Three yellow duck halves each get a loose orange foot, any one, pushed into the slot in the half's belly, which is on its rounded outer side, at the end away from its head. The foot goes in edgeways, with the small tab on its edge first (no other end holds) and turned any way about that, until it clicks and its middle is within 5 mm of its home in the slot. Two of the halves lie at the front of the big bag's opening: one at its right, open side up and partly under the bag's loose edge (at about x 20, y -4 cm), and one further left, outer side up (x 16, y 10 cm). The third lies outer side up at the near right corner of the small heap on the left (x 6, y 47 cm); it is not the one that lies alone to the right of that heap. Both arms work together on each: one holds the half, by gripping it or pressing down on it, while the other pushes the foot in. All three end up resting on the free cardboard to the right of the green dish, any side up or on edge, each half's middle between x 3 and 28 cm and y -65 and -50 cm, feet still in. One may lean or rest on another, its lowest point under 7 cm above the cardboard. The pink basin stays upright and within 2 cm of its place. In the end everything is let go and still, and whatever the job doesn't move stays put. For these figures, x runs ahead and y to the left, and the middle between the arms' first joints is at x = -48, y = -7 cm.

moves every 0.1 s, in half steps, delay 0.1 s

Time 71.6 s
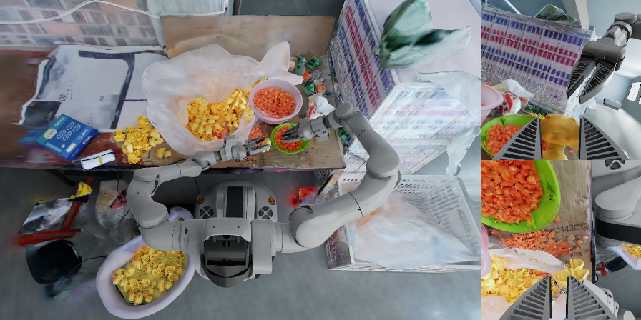C562 R551767421436575514479501402020e611681326 L533776420596496529526466410051e404726353

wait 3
R545522488506488480500
R592542477511474463500
R603546478513466459500
R600550479511464458500
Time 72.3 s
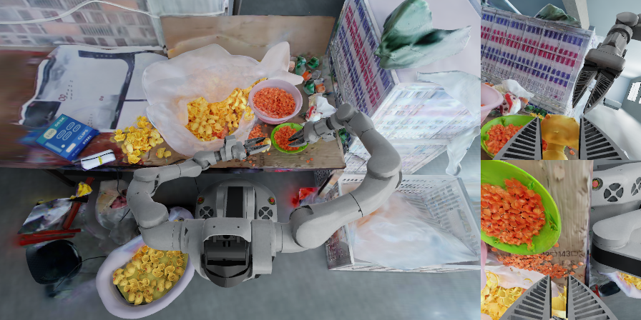C562 R564775417448585511491508401020e611680325 L533776420596496529526466410051e404726353

R595562479508464459500
R589568486506462460500
R575586488501462460500
R562600486498460461500
